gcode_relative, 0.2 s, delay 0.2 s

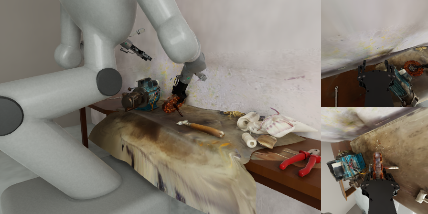R 405 -9 88, 18 59 -79, 0 -80 -60, 37. L 472 340 297, 80 -21 -56, -25 -97 0, 69. Camera -341 -796 283, 62 76 -21, 78 -63 0

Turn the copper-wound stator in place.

T1 G91 G1 X-0.1 Y0.4 Z0.1 A-0.2 B0.0 C0.0 S0.0
